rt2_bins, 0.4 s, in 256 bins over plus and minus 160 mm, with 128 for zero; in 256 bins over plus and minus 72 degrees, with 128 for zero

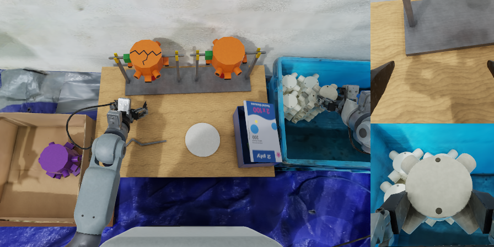R 515 -517 271, 66 0 -75, 0 -100 0, 62. L 532 224 205, 79 -9 -60, -11 -99 0, 101. Camera 143 1 1184, 28 1 -96, 0 -100 -2

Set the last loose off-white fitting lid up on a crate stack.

0 135 127 106 128 128 127 188 128 128 128 128 128 128 0
